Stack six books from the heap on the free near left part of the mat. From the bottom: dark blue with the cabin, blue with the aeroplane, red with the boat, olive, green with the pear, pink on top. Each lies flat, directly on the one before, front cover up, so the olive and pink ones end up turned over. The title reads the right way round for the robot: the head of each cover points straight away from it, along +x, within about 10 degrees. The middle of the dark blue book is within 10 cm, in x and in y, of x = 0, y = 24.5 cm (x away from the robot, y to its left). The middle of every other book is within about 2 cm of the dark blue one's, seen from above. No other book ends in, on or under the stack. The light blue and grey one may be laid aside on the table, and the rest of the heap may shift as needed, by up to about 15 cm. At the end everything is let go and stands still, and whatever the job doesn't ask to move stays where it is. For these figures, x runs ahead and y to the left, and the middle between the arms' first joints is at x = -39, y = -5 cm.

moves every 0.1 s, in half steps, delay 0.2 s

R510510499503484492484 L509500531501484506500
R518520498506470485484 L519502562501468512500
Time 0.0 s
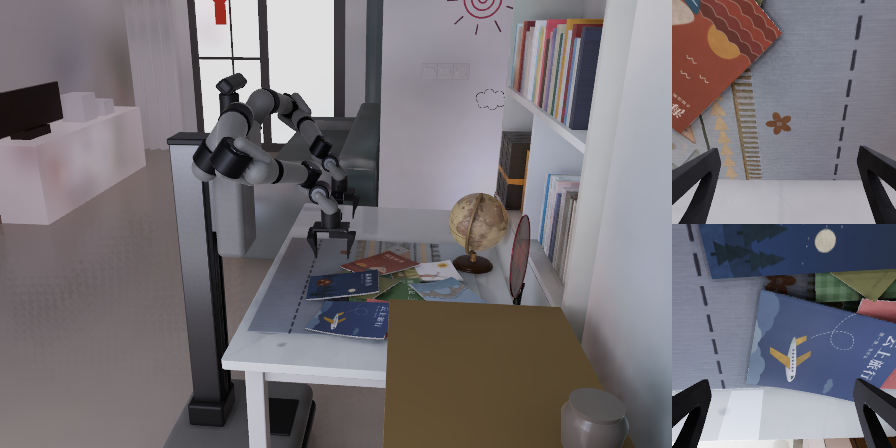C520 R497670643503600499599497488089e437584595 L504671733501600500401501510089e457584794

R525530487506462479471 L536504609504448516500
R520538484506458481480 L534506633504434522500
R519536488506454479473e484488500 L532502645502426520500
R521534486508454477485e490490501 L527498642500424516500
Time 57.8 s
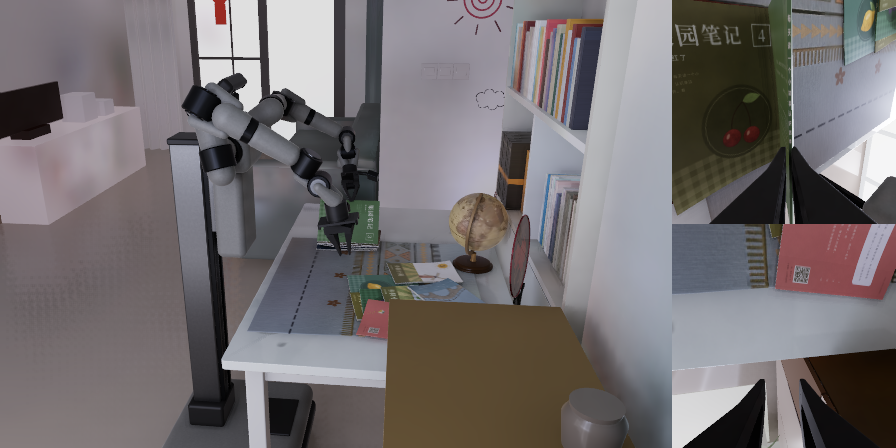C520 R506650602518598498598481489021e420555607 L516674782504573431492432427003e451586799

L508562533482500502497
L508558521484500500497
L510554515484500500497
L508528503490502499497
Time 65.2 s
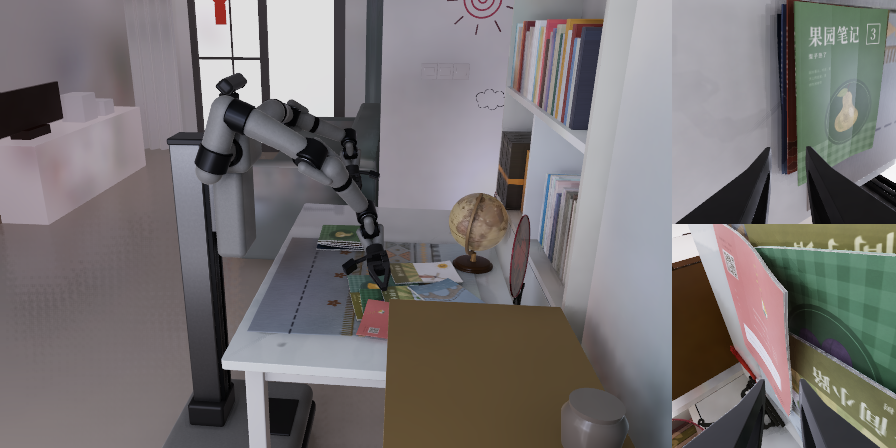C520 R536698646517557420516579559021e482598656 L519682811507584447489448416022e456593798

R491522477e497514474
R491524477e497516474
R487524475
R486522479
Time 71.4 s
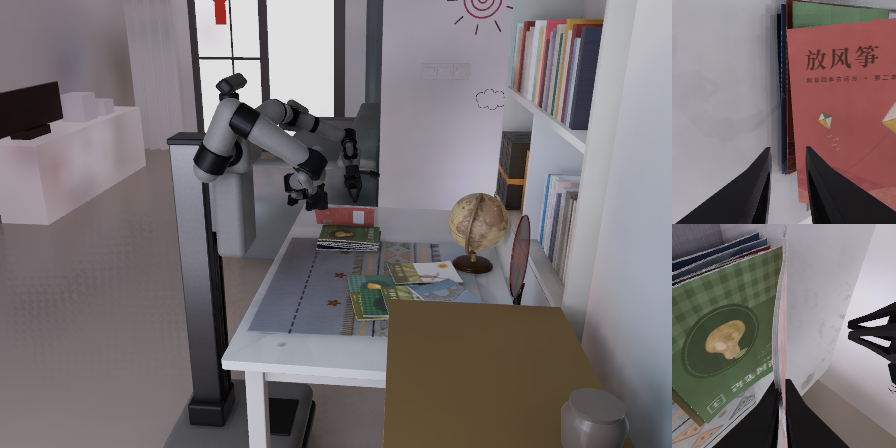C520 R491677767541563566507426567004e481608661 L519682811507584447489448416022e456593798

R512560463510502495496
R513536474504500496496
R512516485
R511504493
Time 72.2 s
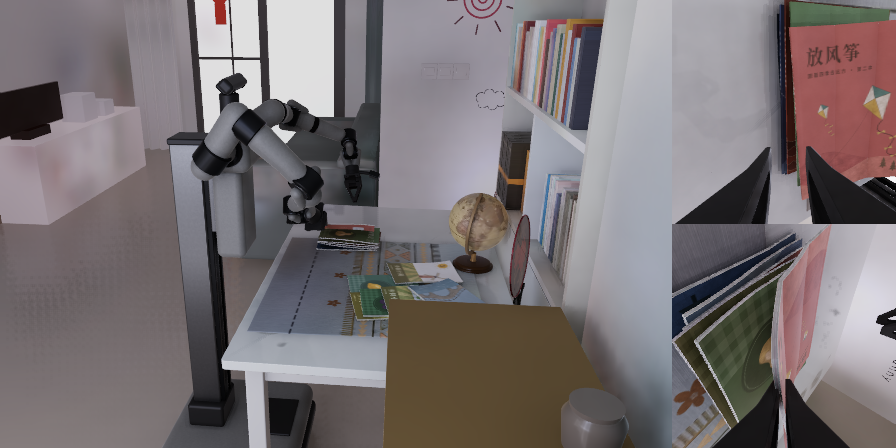C520 R491688761542558570508421560004e478617655 L519682811507584447489448416022e456593798

R508500497
R506502497
R504502498
hold
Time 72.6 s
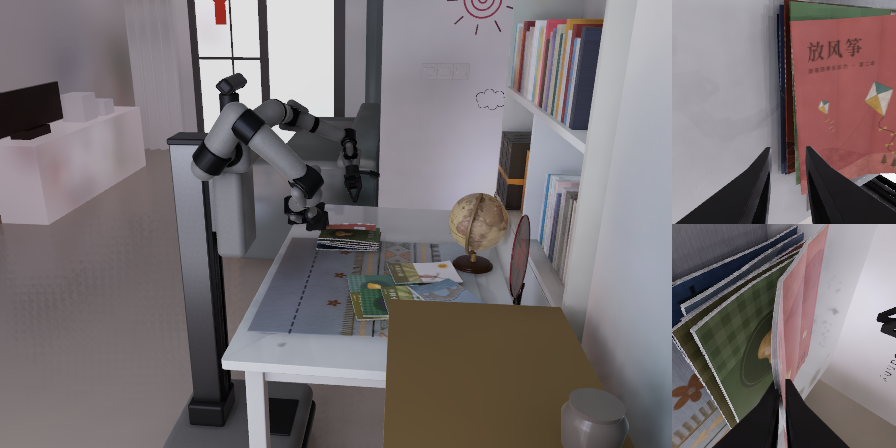C520 R493688761543557570506421561004e479616655 L519682811507584447489448416022e456593798

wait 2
R504512498500504500508
R510526495500506500500
R505536493500506500514
R499538494502504500505
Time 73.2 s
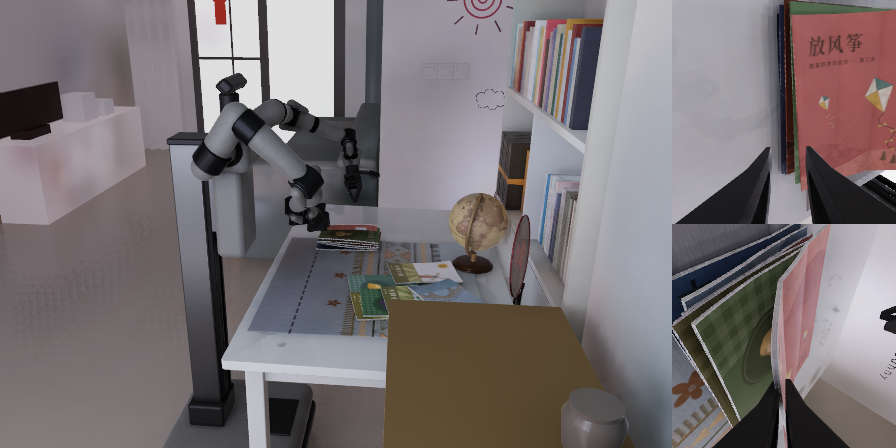C520 R494689760544557569506421561004e478617655 L519682811507584447489448416022e456593798

R495526490502500500506
R493516487
R491502471502498500508
R487494455502500502506
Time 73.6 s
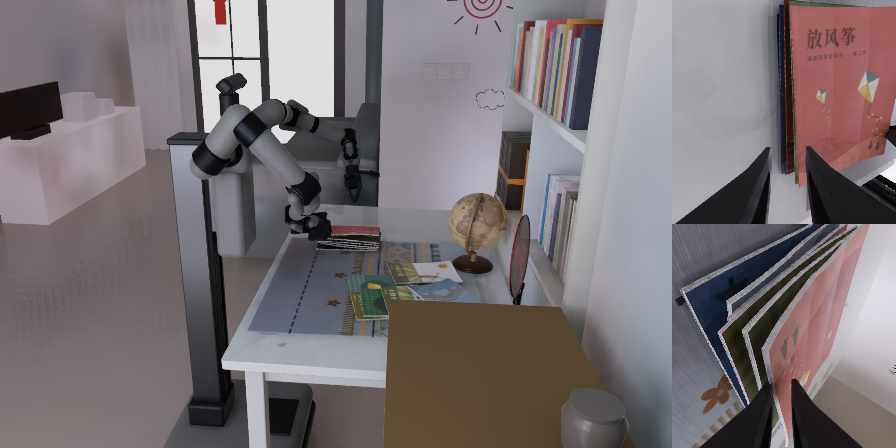C520 R495696758546558568508422562012e477621654 L519682811507584447489448416022e456593798

R488458445502500502521e502466441
R494428442500500500519
R498420442498502498527
R504422445498504498518
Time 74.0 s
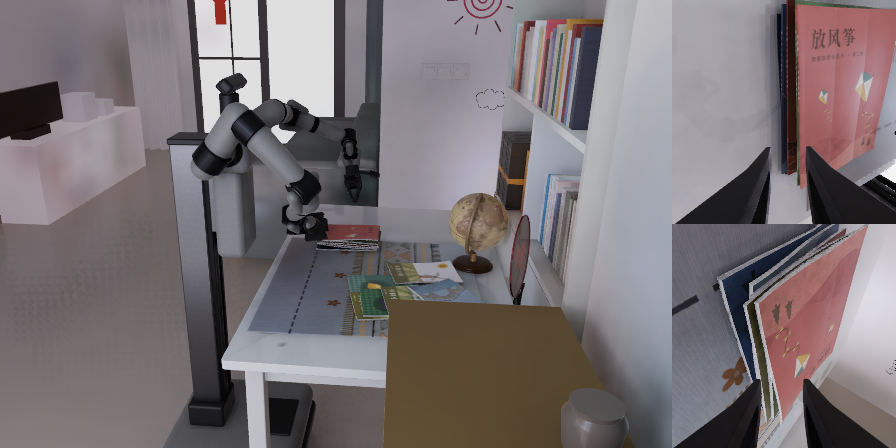C520 R491690748543557570507421561035e477615646 L519682811507584447489448416022e456593798

R502456466500502500510
R504488483
R503504494
R500504498
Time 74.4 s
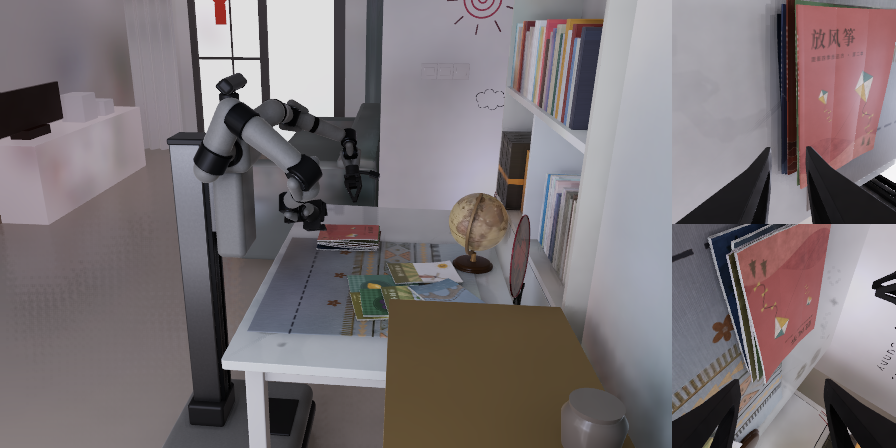C520 R492679742545556569505421561052e478605639 L519682811507584447489448416022e456593798

R498504498
R498502498
hold
hold
hold
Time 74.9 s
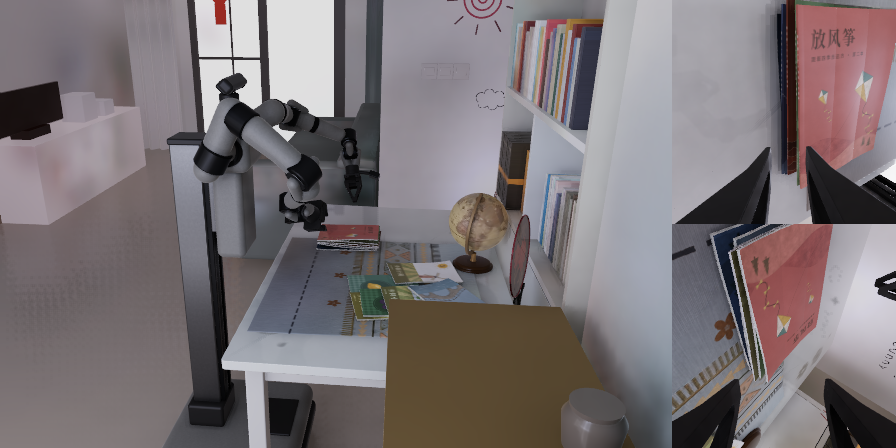C520 R492680741545557569506421561052e478605638 L519682811507584447489448416022e456593798

hold
hold
hold
hold
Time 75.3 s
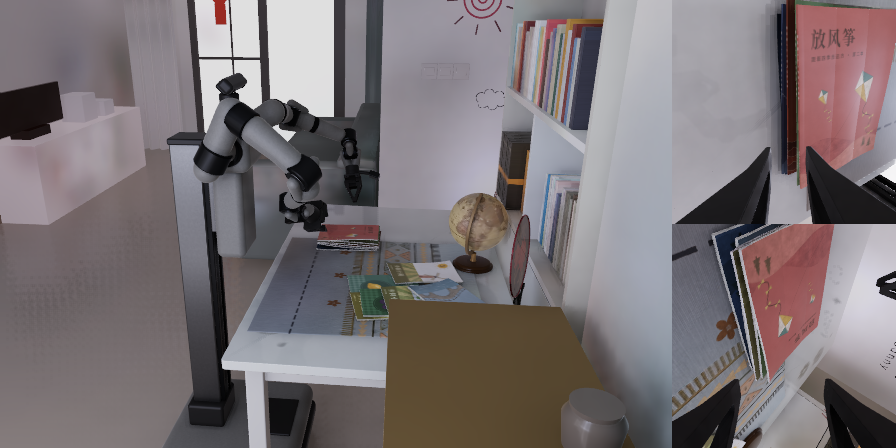C520 R492680741545557569507421561052e478605638 L519682811507584447489448416022e456593798

hold
hold
hold
hold
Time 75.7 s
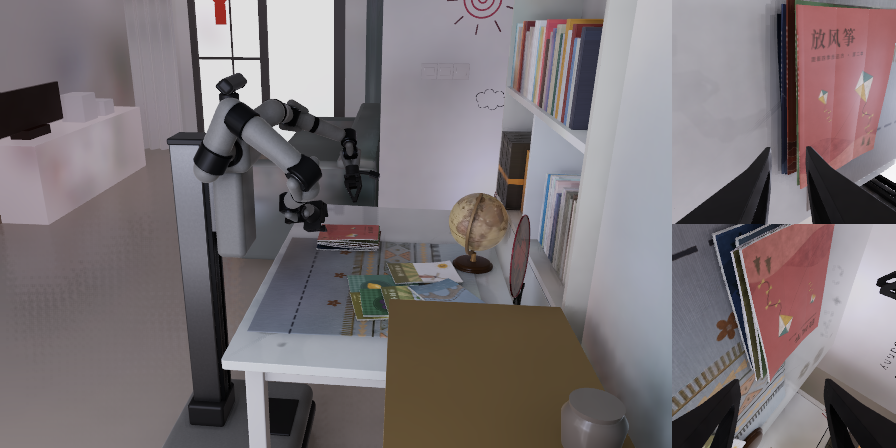C520 R492680741545557569507421561052e478605638 L519682811507584447489448416022e456593798

hold
hold
hold
hold
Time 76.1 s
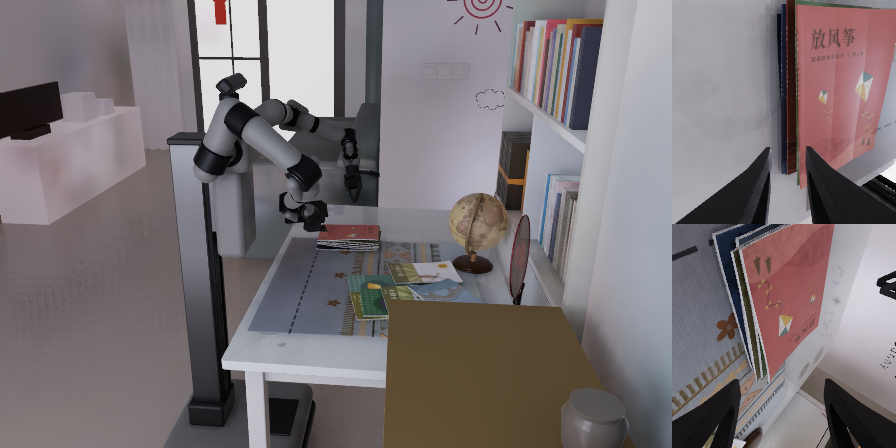C520 R492680741545557569507421561052e478605638 L519682811507584447489448416022e456593798

done
